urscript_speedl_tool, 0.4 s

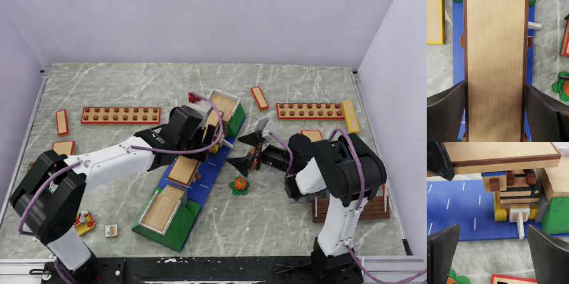R 91 885 521, -89 9 45, 46 1 89, 78. L -22 858 519, 34 68 65, 91 -7 -41, 64. Camera 974, 3 85 52, 100 -3 0

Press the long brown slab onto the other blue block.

speedl(in_tool([0.000, 0.000, 0.000, 0.00, 0.00, 0.00]), a=5) # right
rq_move(26) # right
speedl(in_tool([-0.029, -0.002, 0.017, 0.01, -0.04, 0.01]), a=5) # left
rq_move(187) # left
